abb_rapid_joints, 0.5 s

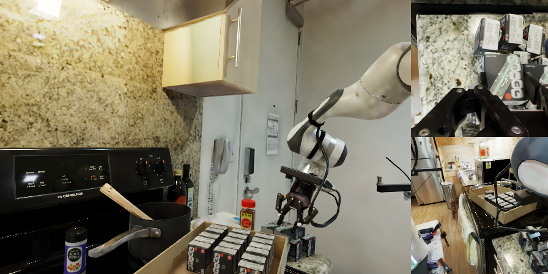R joints -19 16 -30 -115 41 115 35, 461 -334 42, 28 41 -87, 94 -28 17, 48. Camera 330 532 325, 46 -89 0, -89 -46 5
MoveAbsJ [-19.0,15.9,-29.6,-115.2,41.1,115.0,34.7], vmax, fine, tool0;
g_MoveTo 47.8;

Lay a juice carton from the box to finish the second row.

MoveAbsJ [-18.8,15.7,-29.6,-115.3,40.5,115.2,35.2], vmax, fine, tool0;
g_MoveTo 63.7;
